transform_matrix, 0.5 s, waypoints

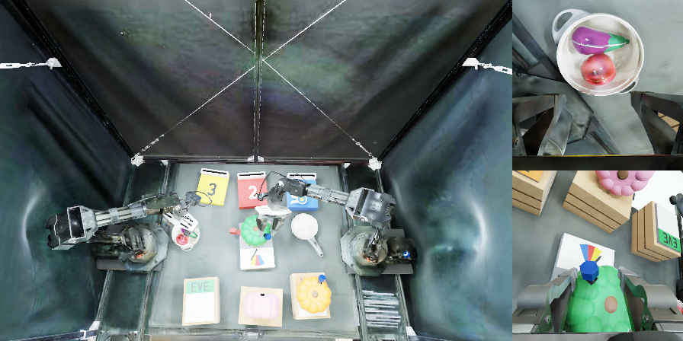R 34 -46 160, -66 25 -71, -19 86 48, 49. L 51 301 125, -15 9 -98, -50 -87 -1, 65. Camera -227 4 1244, 44 0 -90, 1 -100 1
right matrix: -0.728 -0.187 -0.660 0.034 -0.451 0.855 0.255 -0.046 0.516 0.483 -0.707 0.160; gripper: 0.049
left matrix: 0.855 -0.497 -0.150 0.051 -0.488 -0.868 0.095 0.301 -0.177 -0.008 -0.984 0.125; gripper: 0.065

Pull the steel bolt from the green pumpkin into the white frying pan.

right matrix: -0.722 -0.188 -0.666 0.028 -0.443 0.865 0.235 -0.050 0.532 0.464 -0.708 0.154; gripper: 0.012
left matrix: 0.854 -0.498 -0.149 0.051 -0.489 -0.867 0.094 0.301 -0.176 -0.007 -0.984 0.125
